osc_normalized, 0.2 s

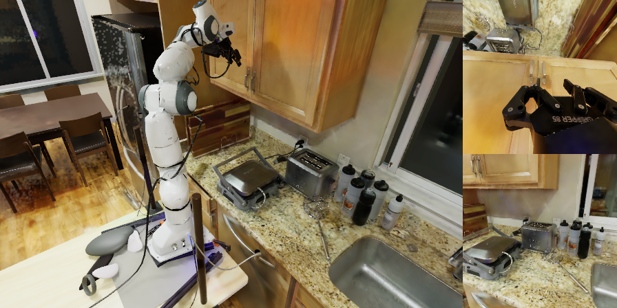R 551 312 706, 58 2 -81, -4 100 0, 60. Camera -319 -803 1060, 51 67 -55, 80 -60 0

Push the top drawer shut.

[-0.036, 0.023, -0.002, -0.002, -0.002, 0.005, -0.43]
